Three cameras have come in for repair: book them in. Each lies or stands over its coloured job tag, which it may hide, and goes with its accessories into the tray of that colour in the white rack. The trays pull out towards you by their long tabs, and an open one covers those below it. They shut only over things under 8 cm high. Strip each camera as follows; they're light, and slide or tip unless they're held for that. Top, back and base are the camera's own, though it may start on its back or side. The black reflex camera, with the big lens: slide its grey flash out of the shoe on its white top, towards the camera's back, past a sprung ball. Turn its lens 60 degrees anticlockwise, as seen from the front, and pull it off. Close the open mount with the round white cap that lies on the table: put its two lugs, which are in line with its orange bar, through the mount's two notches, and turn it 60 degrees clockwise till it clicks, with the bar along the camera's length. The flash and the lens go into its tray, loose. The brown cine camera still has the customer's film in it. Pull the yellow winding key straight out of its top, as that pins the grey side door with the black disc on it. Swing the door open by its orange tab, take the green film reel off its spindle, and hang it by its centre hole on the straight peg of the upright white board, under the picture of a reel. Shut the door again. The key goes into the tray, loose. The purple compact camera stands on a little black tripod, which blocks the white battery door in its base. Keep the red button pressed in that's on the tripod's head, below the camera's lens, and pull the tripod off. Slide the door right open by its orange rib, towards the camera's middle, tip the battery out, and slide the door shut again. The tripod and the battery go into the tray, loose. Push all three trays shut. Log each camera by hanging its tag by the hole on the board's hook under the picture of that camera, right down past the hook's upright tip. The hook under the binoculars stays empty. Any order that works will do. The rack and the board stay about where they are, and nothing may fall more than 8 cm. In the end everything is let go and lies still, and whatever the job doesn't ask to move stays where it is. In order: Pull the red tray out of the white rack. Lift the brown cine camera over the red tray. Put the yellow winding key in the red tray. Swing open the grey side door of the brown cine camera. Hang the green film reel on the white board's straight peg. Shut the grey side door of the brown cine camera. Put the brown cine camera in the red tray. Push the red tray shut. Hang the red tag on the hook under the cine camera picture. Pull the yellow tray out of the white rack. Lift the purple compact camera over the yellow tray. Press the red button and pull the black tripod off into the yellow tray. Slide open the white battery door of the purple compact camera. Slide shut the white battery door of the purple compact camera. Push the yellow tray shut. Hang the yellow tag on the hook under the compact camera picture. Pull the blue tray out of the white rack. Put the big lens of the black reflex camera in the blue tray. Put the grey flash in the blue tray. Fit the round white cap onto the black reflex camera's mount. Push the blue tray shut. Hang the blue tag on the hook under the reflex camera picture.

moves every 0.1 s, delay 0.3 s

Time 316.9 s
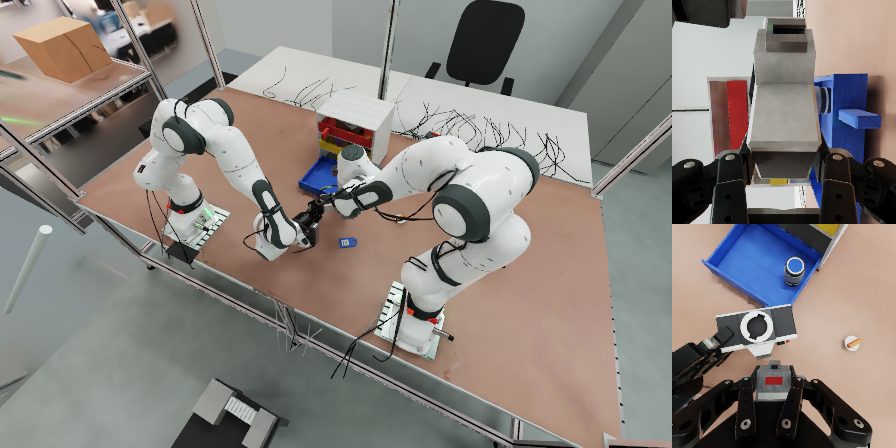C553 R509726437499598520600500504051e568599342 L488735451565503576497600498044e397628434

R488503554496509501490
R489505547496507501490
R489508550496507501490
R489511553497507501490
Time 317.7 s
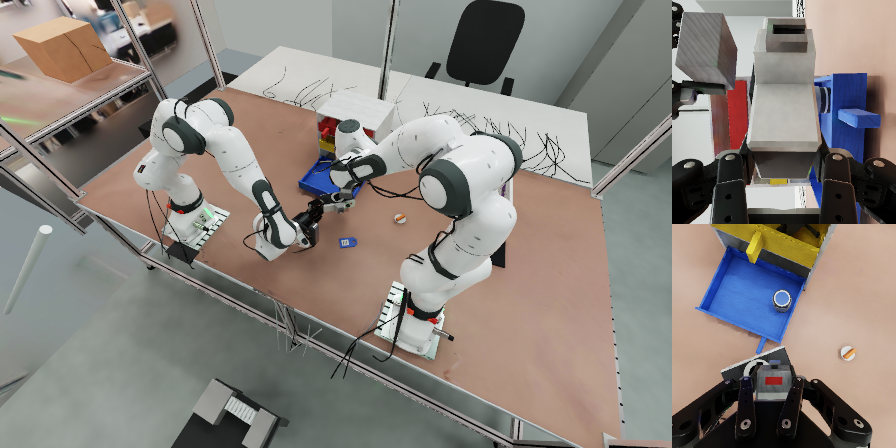C553 R509721459502598519599501487051e565601357 L488735451565503576497600498044e397628434

R491527554497509500490
R491525545497507500490
R491534543497507500490
R491541540498508500490
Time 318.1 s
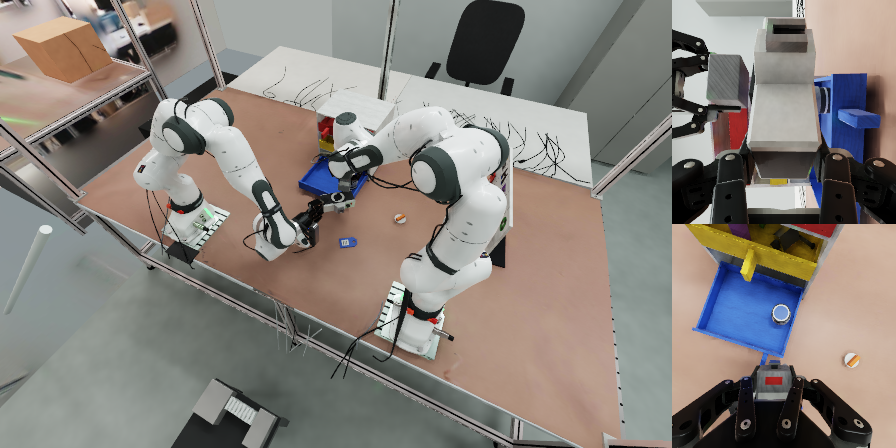C553 R508722470503598518598501478051e563604368 L488735451566503575497600498044e397628434

R491548540498509500490
R490541532498507501490
R489547527498507501490
R489551523499507501490
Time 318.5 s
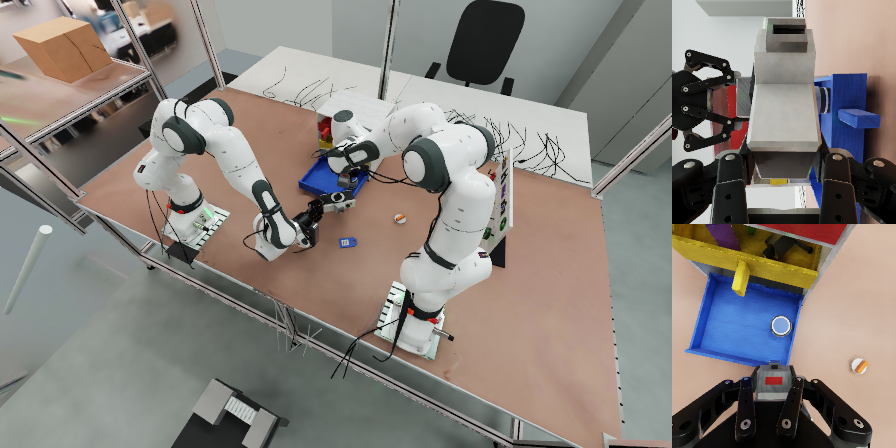C553 R508728480506598517595500470051e562608379 L488735451566503575497600498044e397628434

R490545519500506501490
R490546516500503501490
R491544514
R492541512
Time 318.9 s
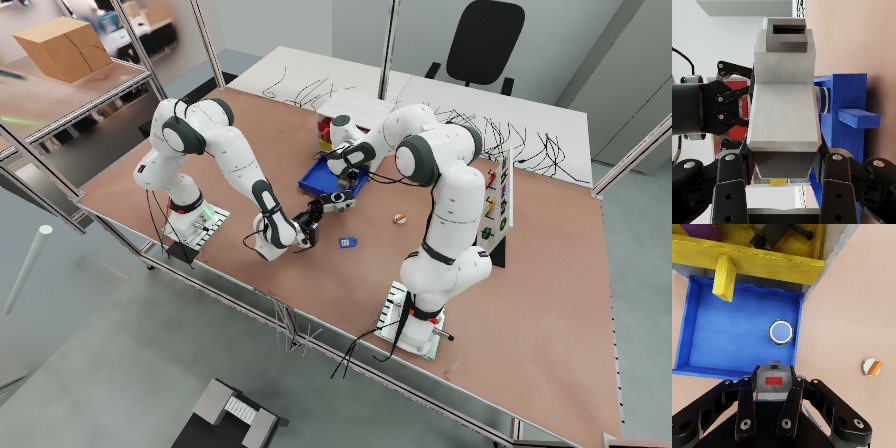C553 R508738485507599515592499462051e559614387 L488735451566503575497600498044e397628434

R493539511
R493535510
R493532510
R493529510
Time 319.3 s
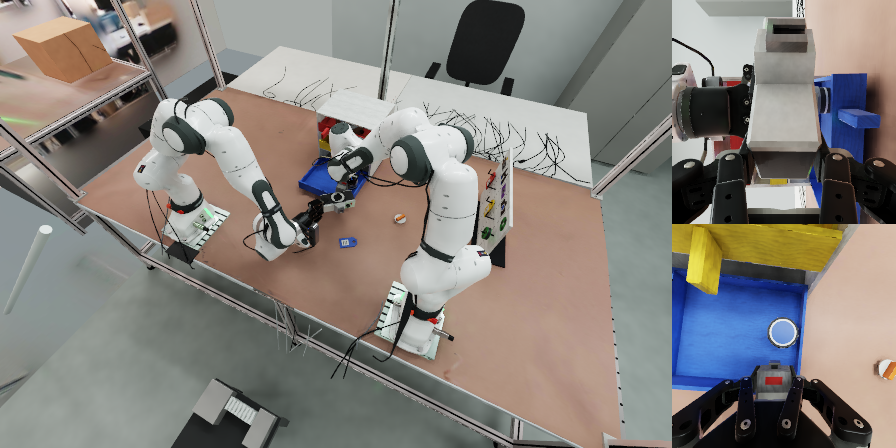C553 R507747486507599515592499460051e558617392 L488735451566503575497600498044e397628434

R493527510
R493526510
R494526509
R494526509
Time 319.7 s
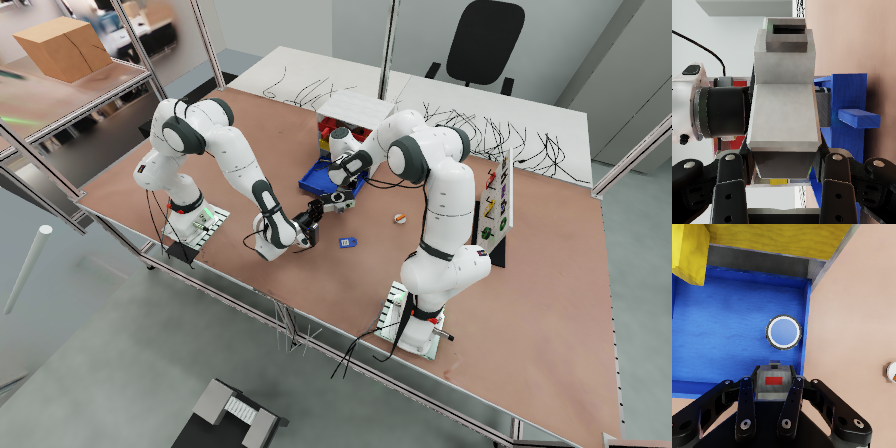C553 R507752486507599514592499460051e557620394 L488735451566503575497600498044e397628434

R494525509
R494522509
R494520509
R494518509
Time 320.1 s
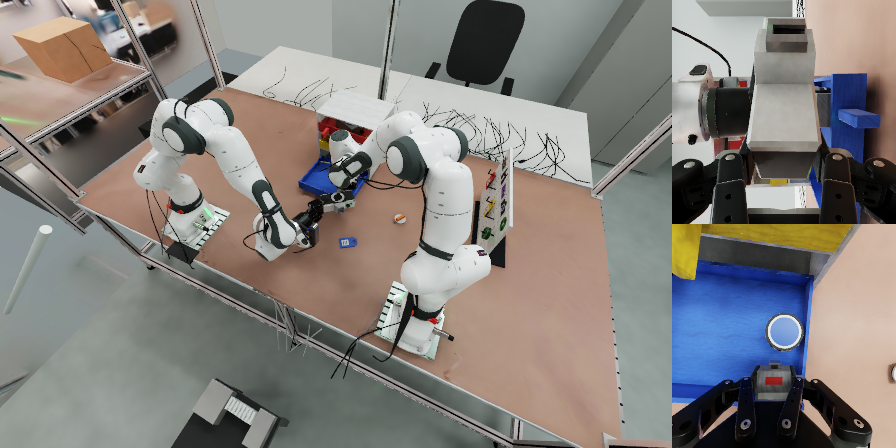C553 R507754486507599514592499460051e556621395 L488735451566503575497600498044e397628434

R494517509
R495517508
R496514505
R498509503
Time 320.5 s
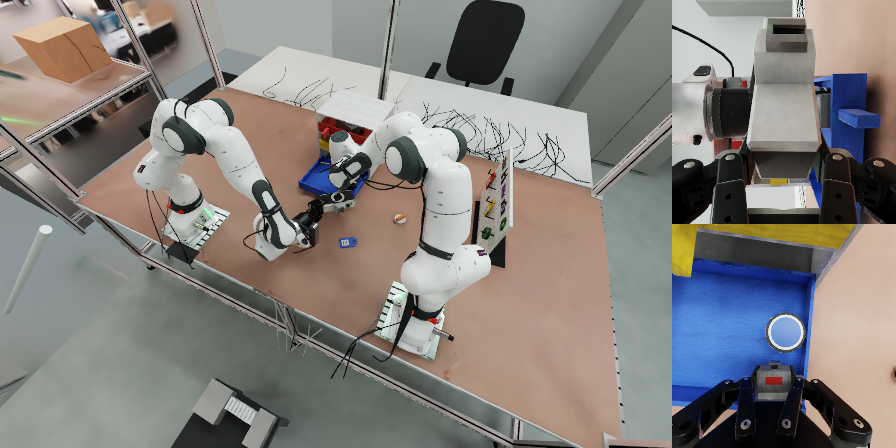C553 R507756487507599515592500460051e556622397 L488735451566503575497600498044e397628434

R499502501
hold
R500498498
R501498497
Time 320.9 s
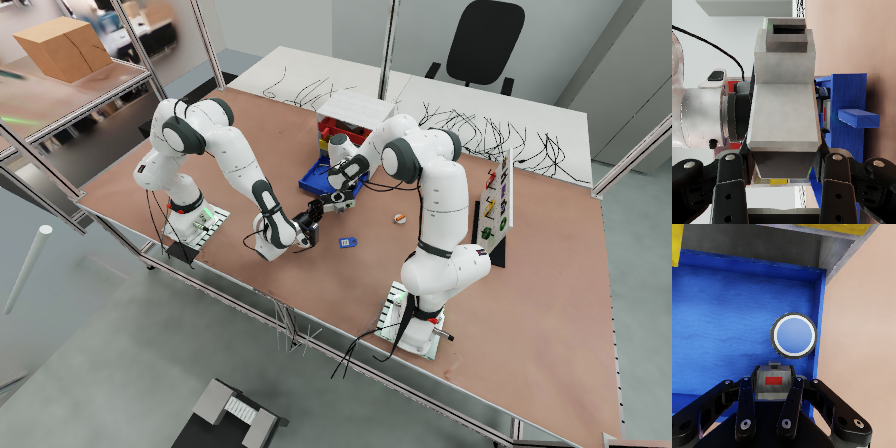C553 R506760489507599515592500460051e554625399 L488735451566503575497600498044e397628434

R501498498
R501498498
R501498498
R501498498
R501498498
R501498498
R501498498500500500518
R501498498500500500518
R501498498500500500518
R501498498500500500513
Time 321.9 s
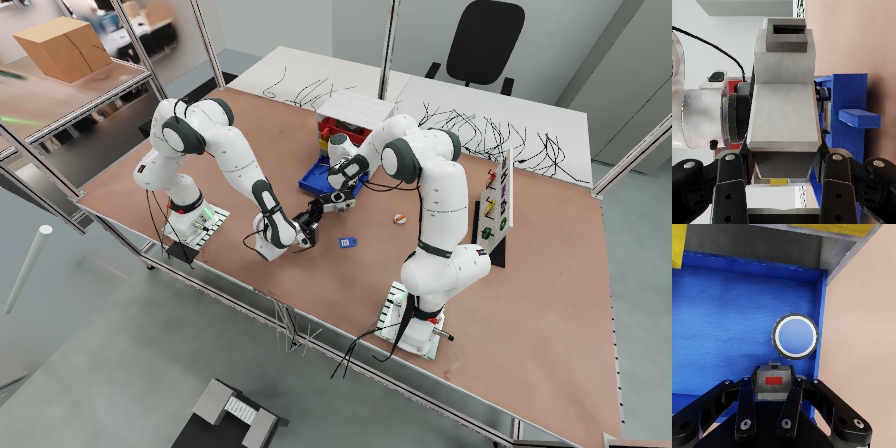C553 R505760489506599515592500460051e554625399 L488735451566503575497600498044e397628434

R501499497
R501500497
R502500497
R502500497
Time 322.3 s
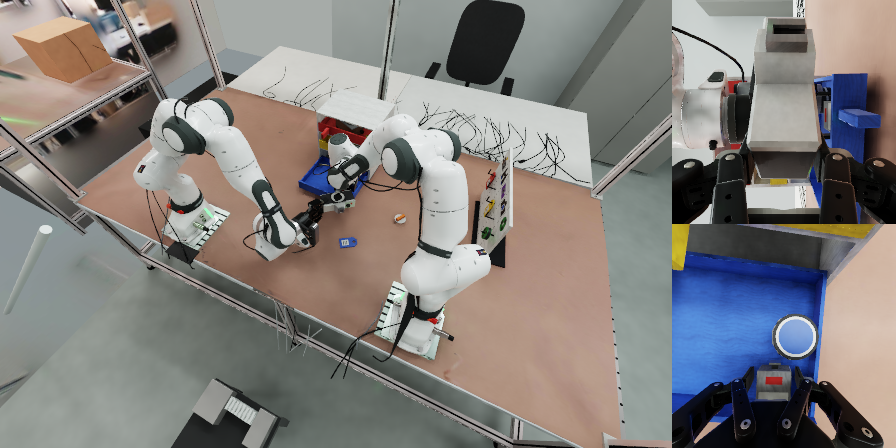C553 R505759489506599515592500460069e554625399 L488735451566503575497600498044e397628434

R501500497
R501500498
hold
R500490499
R499480499
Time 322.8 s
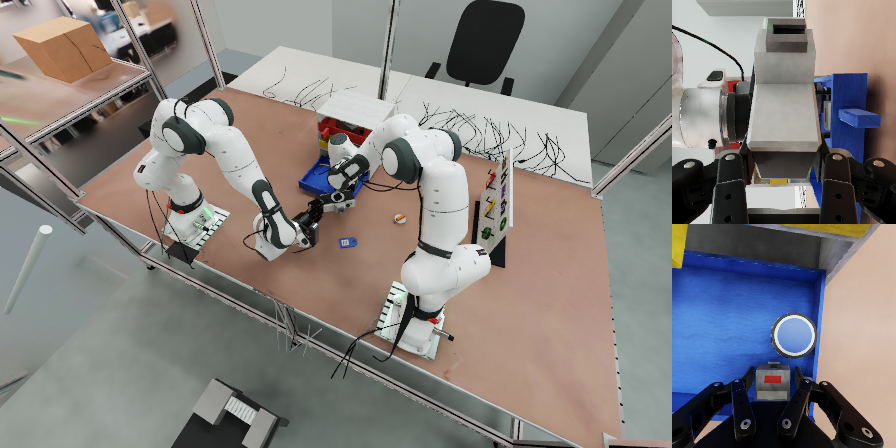C553 R506759488507599515592500460069e554624399 L488735451566503575497600498044e397628434

R498472498
R498467495
R498464493
R498463492
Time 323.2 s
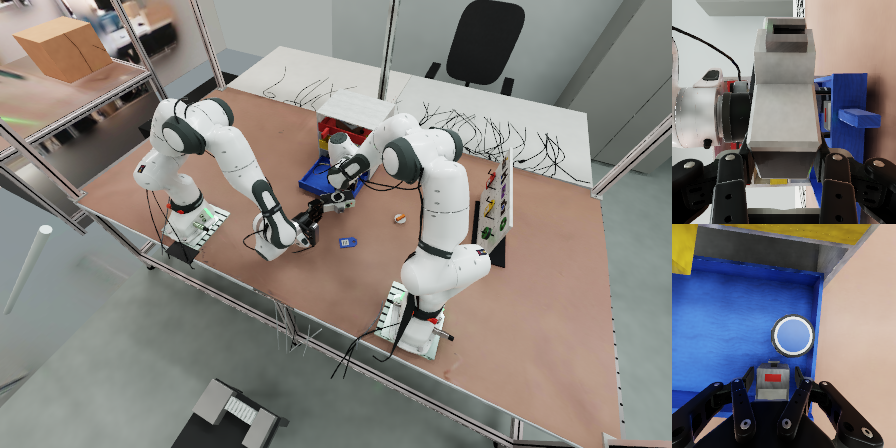C553 R506756489507598516592500461069e555622397 L488735451566503576497600498044e397628434

R498463492497500501500
R498464492497500501500
R507465488496504503500
R515467484495509505500
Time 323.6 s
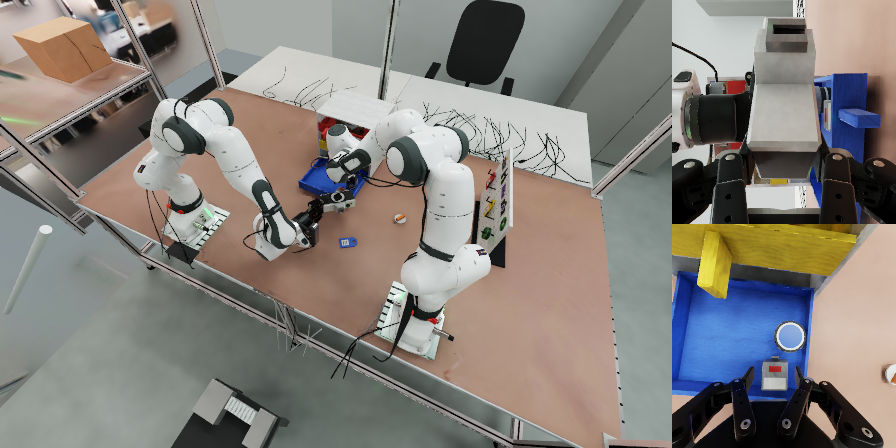C553 R505746489508598517592500460069e556618393 L488735451566503576497600498044e397628434

R528475479494510505491
R536483475495510505491
R540489472495509505492
R528494477496506504500
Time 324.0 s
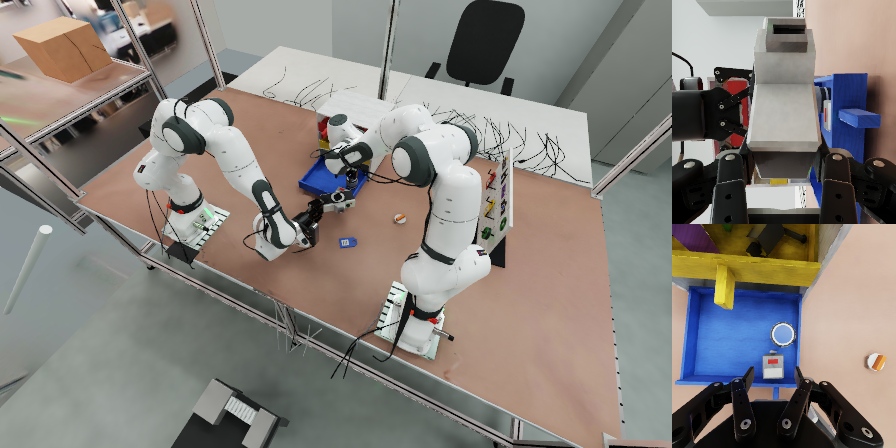C553 R509734486508599515588500452069e559613386 L488735451565503576497600498044e397628434

R527497478497504504495
R527498479497504504495
R532500478498505505495
R525499484499503505500
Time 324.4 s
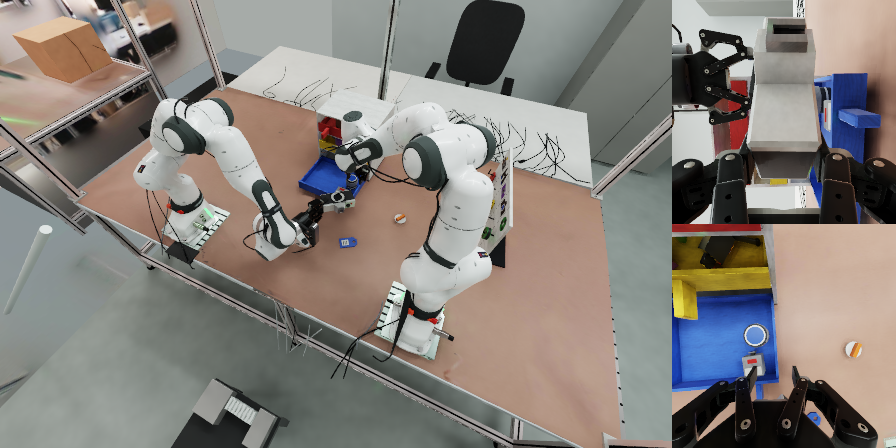C553 R521732479508599511583499444060e563608378 L488735451565503576497600498044e397628434

R528500484499503505495
R530501483499504505495
R535502481499505505495
R526500487499503504500
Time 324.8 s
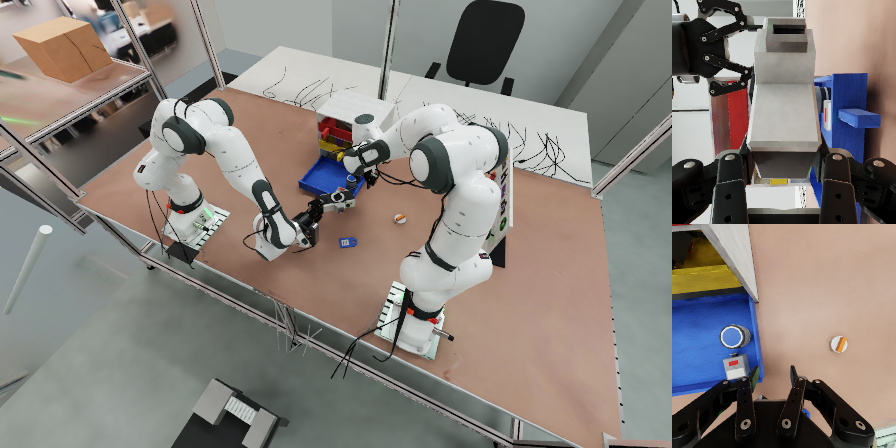C553 R529733473507599509579499439055e566605374 L488735451565503576497600498044e397628434

R527501486500503504495
R528502486500503504495
R533504484500504505495
R526503488500503505500
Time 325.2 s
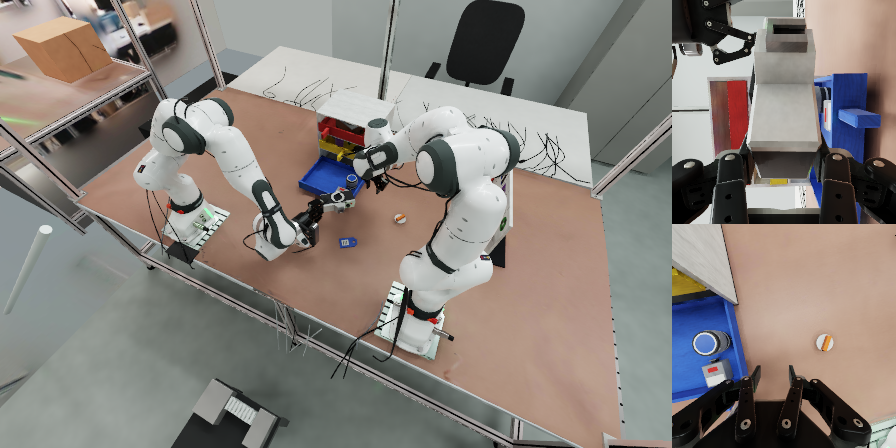C553 R540734468507600507575499434050e568603369 L488735451566503575497600498044e397628434

R528504488500503504495
R529505487500504504495
R533507485499505504495
R525505490500503504500
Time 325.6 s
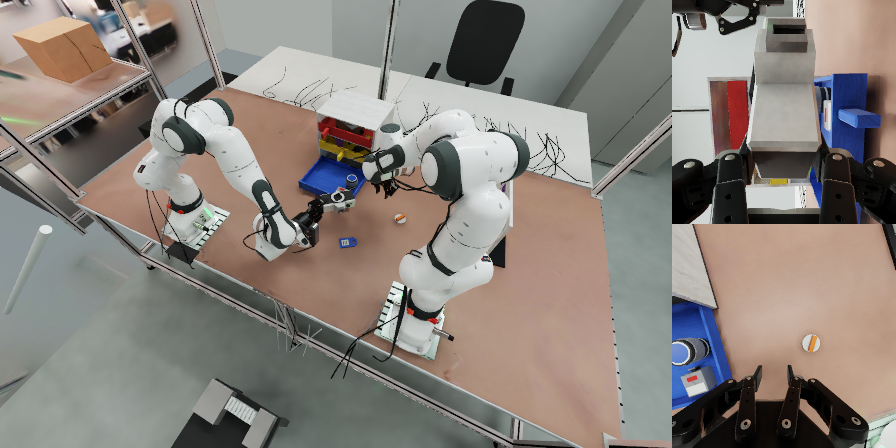C553 R551737462506600505571499430045e571602364 L488735451566503575497600498044e397628434

R526507490500504504500
R524509491500505505500
R525510491500505505500
R524510493500505504500
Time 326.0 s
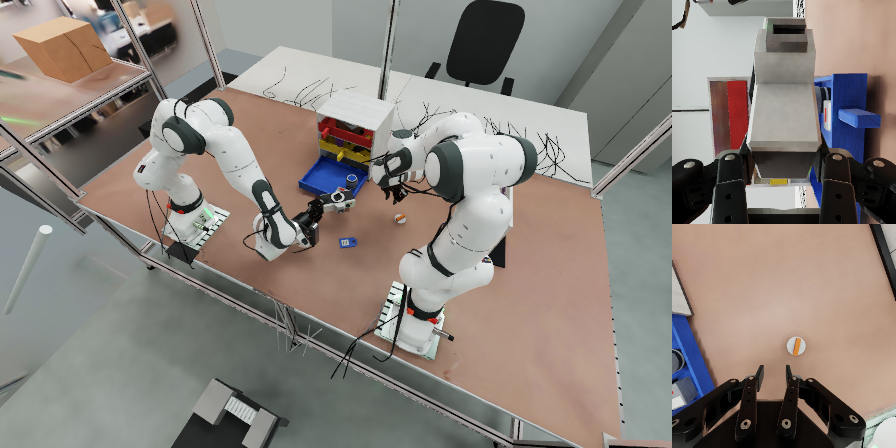C553 R560740457505600503567498426040e572601362 L488735451566503575497600498044e397628434

R516505498501503503500
R510505501501503503500
R506506503501503503500
R505507504501503504500
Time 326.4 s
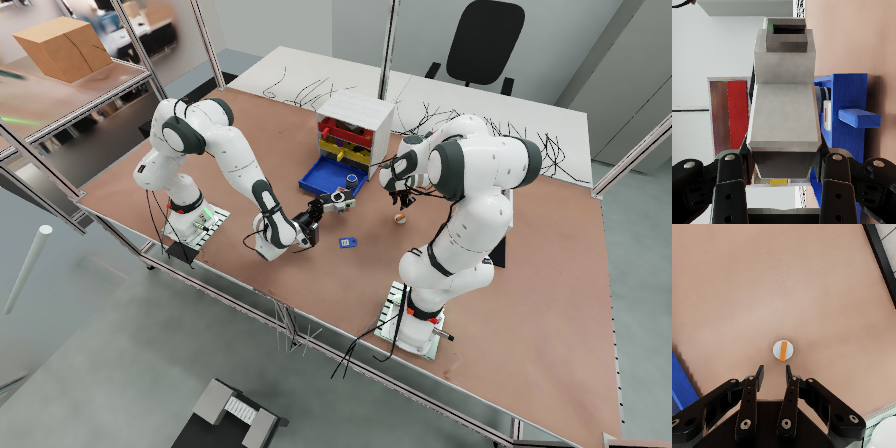C553 R568744452504600501562498422040e574601362 L488735451566503575497600498044e397628434

R505508504501504503500
R505509506501503503500
R504510506500503503500
R504511507500504503500
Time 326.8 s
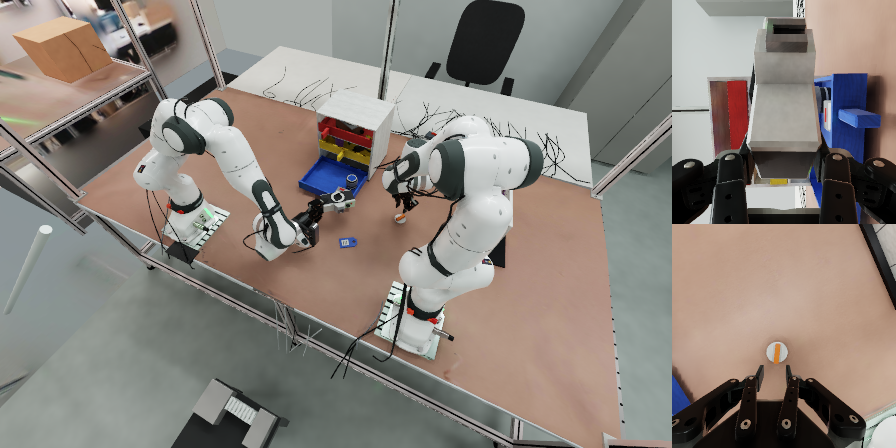C553 R570746450503600500560498420040e574601362 L488735451566503575497600498044e397628434

R504512508500504503500
R503510509501504503500
R501508510501503503500
R499506511501502503500
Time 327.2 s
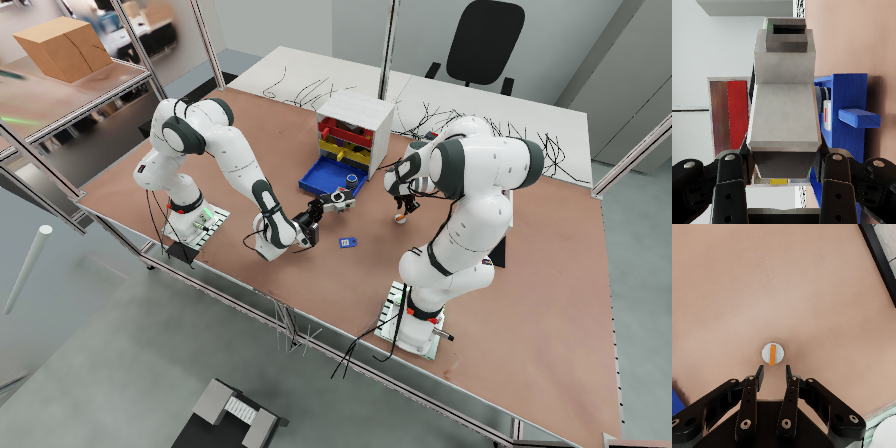C553 R572748449503600499557498418040e574601363 L488735451566503575497600498044e397628434

R499504511
R499503511
R499503511
R499503510
